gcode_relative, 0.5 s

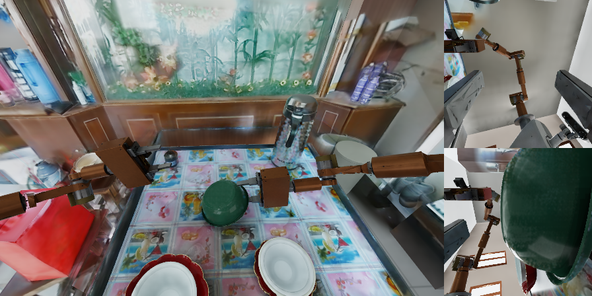R 783 -72 98, 1 98 -19, 0 -19 -98, 83. L 783 171 259, 1 -97 25, 0 25 97, 60. Base. Camera 399 1 597, 78 0 -62, 0 -100 0

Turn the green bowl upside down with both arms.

T1 G91 G1 X-2.5 Y1.4 Z-36.9 A-15.2 B0.5 C0.5 S83.7
T2 G91 G1 X-0.4 Y-0.3 Z-0.7 A0.0 B0.0 C0.0 S59.7
